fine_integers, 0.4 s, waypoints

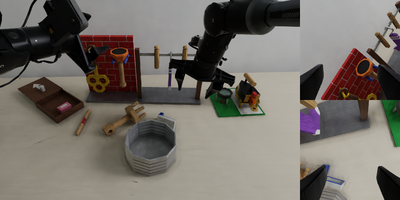R 470 -139 119, 29 10 -95, -28 -94 -18, 70. L 478 112 279, 83 -52 -21, -49 -50 -71, 77. Camera 5 -20 452, 78 1 -62, 0 -100 -2
47011,-13935,11877,-29361,4624,-4106,7044,47809,11211,27886,-18026,14730,-18645,7705

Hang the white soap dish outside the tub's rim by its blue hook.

42569,-5701,7701,-29640,7459,-2468,7131,47805,11205,27876,-18024,14742,-18640,7800
